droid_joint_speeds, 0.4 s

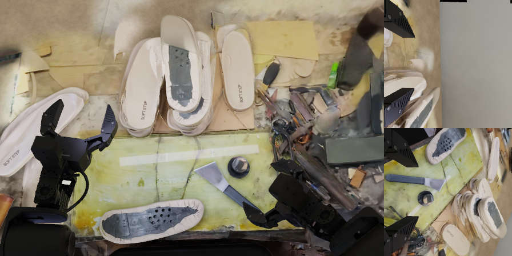R joints 36 -46 -6 -156 -23 62 21, 289 -163 118, 41 47 -78, 78 -62 4, 108. L joints 22 10 8 -134 11 32 -7, 481 230 199, 95 -14 -26, -14 -99 2, 108. Camera 151 -7 1094, 27 0 -96, -2 -100 0

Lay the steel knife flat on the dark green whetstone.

[0.05, -0.07, 0.02, -0.03, -0.07, -0.02, -0.08, 0.00, 0.00, 0.00, 0.00, 0.00, 0.00, 0.00, 0.00, 0.00]
